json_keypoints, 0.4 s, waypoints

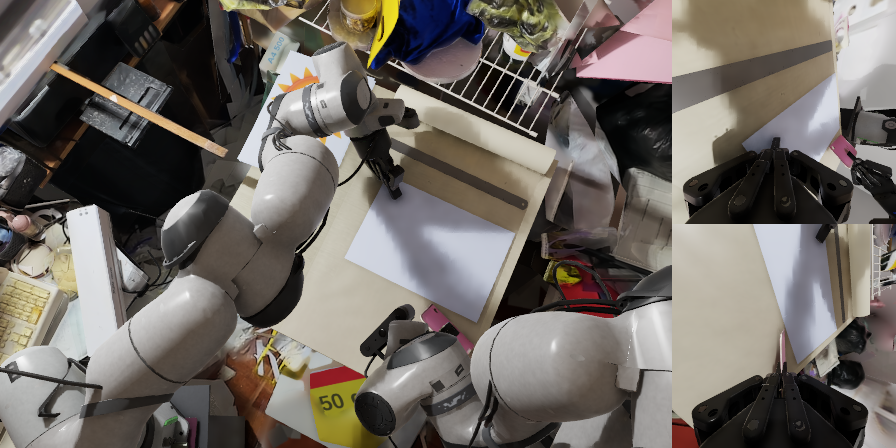R 152 -199 53, 41 -45 -79, 51 -60 61, 3. L 471 -132 15, -55 -39 -74, -59 -44 67, 0. Camera 3 14 1207, 32 -1 -95, -3 -100 0
{"right": {"points": [102.6, -144.3, 148.1, 146.2, -191.7, 46.1, 158.2, -205.8, 60.5]}, "left": {"points": [536.3, -84.5, 103.8, 464.6, -136.1, 22.0, 476.5, -127.3, 8.4]}}

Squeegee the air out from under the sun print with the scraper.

{"right": {"points": [68.8, -127.6, 181.2, 109.5, -177.2, 79.3, 119.7, -189.5, 91.4]}, "left": {"points": [539.5, -85.5, 93.0, 469.4, -137.4, 10.0, 481.3, -128.5, -3.3]}}
